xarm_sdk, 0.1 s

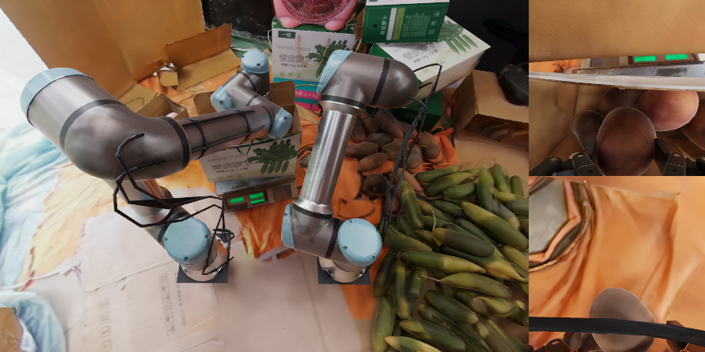R 677 -257 49, -10 18 -98, 86 51 0, 87. L 434 37 303, 1 -4 -100, -19 98 -4, 63. Camera -198 5 1128, 47 3 -88, 1 -100 -2
right.set_servo_cartesian([676.7, -256.5, 49.2, 179.8, -11.7, 120.6])
right.set_gripper_position(844)
left.set_servo_cartesian([433.5, 37.0, 302.9, -177.7, 0.1, -169.2])
left.set_gripper_position(610)

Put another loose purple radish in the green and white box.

right.set_servo_cartesian([674.9, -254.5, 43.2, 180.0, -11.9, 120.5])
right.set_gripper_position(850)
left.set_servo_cartesian([432.6, 38.0, 298.9, -177.9, 0.0, -169.3])
left.set_gripper_position(222)
